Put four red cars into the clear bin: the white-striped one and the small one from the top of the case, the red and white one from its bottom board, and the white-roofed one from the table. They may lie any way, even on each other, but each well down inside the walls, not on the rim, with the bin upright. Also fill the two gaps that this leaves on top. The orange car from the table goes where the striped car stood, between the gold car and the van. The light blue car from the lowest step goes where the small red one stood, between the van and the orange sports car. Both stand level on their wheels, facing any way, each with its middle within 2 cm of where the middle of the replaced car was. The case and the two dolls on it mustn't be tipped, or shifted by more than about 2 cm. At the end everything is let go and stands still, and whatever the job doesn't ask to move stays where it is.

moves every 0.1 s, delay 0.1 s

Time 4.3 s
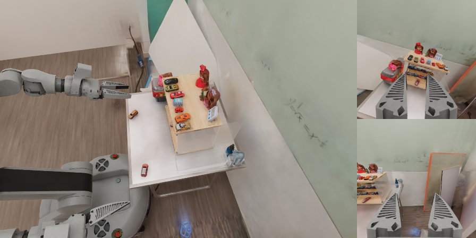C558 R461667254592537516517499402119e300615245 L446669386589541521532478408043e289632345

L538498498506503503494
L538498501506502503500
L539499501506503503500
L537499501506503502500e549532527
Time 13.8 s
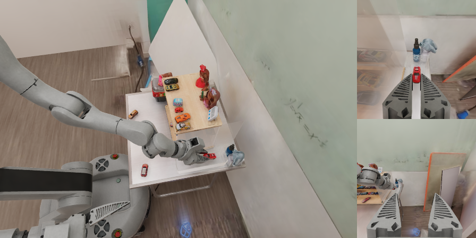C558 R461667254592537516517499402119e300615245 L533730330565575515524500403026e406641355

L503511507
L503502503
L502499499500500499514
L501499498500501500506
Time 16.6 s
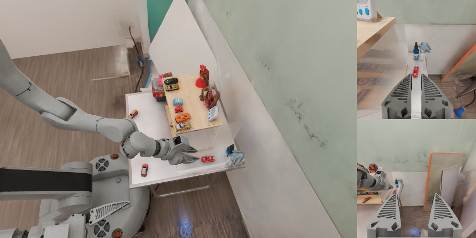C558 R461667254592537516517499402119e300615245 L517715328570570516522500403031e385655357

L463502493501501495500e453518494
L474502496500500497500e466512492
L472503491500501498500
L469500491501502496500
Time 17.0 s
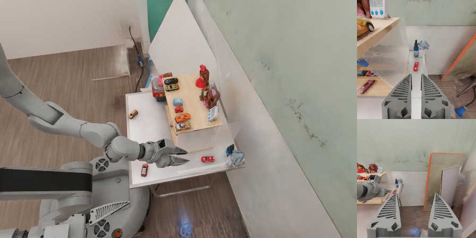C558 R461667254592537516517499402119e300615245 L506715325573566516521500402031e371660356

L464501492501502495500
L475501496501501496500e466506495
L475503496500506496516e463504507
L468505492498512496516
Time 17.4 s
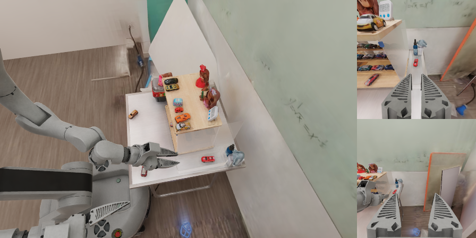C558 R461667254592537516517499402119e300615245 L495715323578562513517500401038e358662360

L471505498500511497509
L476506500500513498500
L478505498499517497500
L479507504500519497500
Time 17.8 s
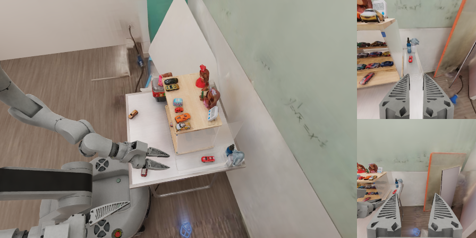C558 R461667254592537516517499402119e300615245 L484717321581559496496498400046e347661373

L481508505500520497500
L484507506500520498500
L485507506500520498500
L487506505500520498500
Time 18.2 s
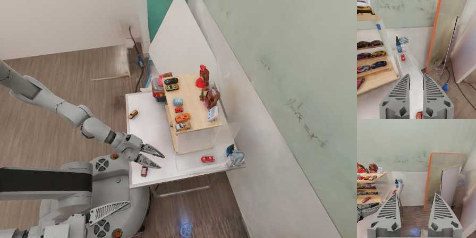C558 R461667254592537516517499402119e300615245 L477721322578557472468497405046e343654393

L488507506500520498500
L489506507500520498500
L489506508500519498500
L490506508500519498500e511482521
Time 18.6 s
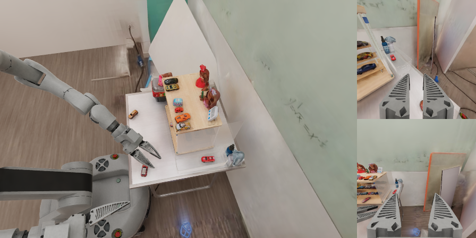C558 R461667254592537516517499402119e300615245 L471724323567555451443497418046e346645406

L490506507500520498500
L491506507500520497500
L490506507500520497500
L490506507500520497500
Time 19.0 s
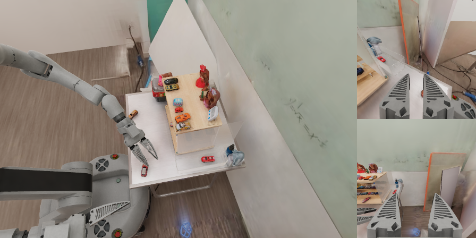C558 R461667254592537516517499402119e300615245 L465728324552553433422497437046e353640412

L491505506500519497500
L492504506500519498500
L492504505499520498500
L495503504499519497500
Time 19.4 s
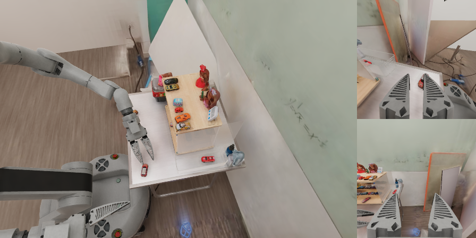C558 R461667254592537516517499402119e300615245 L459731326532552421408497461046e363638412

L497502503499515497500
L498501502499512497500
L499500500500507498500
L499500499500506499500
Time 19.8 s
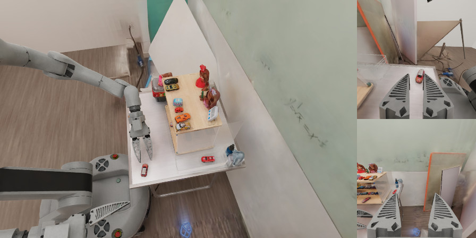C558 R461667254592537516517499402119e300615245 L457732328520550416403499476046e373639409

L494502499500508499500
L496501500500509499500
L496501500500508499500
L497501500500508498500
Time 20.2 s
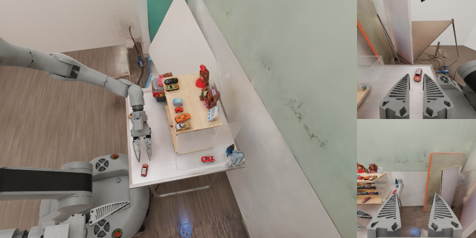C558 R461667254592537516517499402119e300615245 L455733328511550414401499486046e380638407

L497501499500506498500e522494494
L500499499500503499500e515494498
L504498504
L502498502
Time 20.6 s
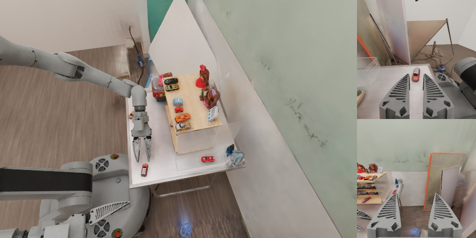C558 R461667254592537516517499402119e300615245 L454734328507550414400500491046e385637406

hold
hold
hold
hold
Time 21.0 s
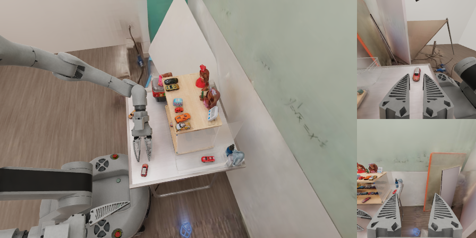C558 R461667254592537516517499402119e300615245 L454734328507550414400500491046e385637405

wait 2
L501506493500501500500
L502512486500502500500
L502516480
L502516480
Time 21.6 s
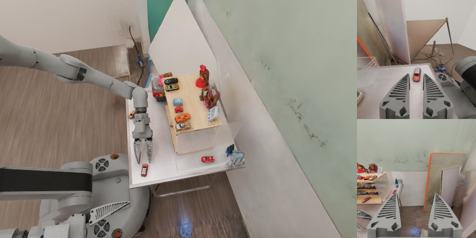C558 R461667254592537516517499402119e300615245 L455737324506550414400500493046e388638402

L501510487
L500504494e508499494
L500502499500500500466e505498498
L503500503500500499466
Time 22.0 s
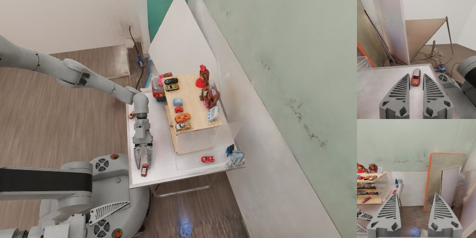C558 R461667254592537516517499402119e300615245 L455740321506550414400500494029e392639398

L502500501500500500484
L500500498500500500486
L499501499500500500486
L499502501500500501486
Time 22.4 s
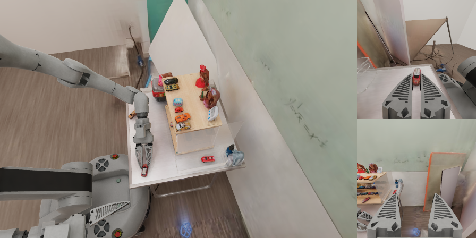C558 R461667254592537516517499402119e300615245 L455739321506550413400501493027e392639398

L499494501
L500483499
L502473502
L503466503
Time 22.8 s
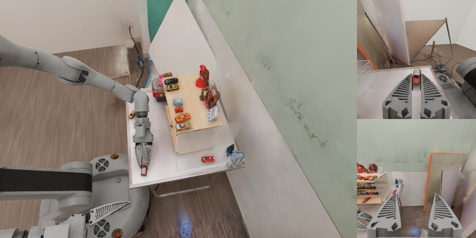C558 R461667254592537516517499402119e300615245 L455734320505550413400500494027e389637402

L502478503
L500494503
hold
hold
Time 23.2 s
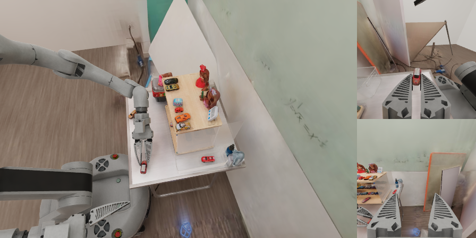C558 R461667254592537516517499402119e300615245 L456728321505550413400500494027e384635408

hold
L504498500501491501490
L507495499501483501490
L501497499502480503490
L499499499502480504490
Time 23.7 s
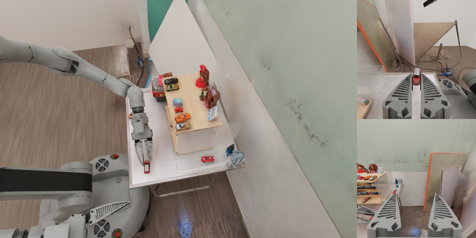C558 R461667254592537516517499402119e300615245 L461726321522551417403500474027e375634413

L499498498502481503490
L500498498501481503490
L500498497501481503490
L500498497501481503490
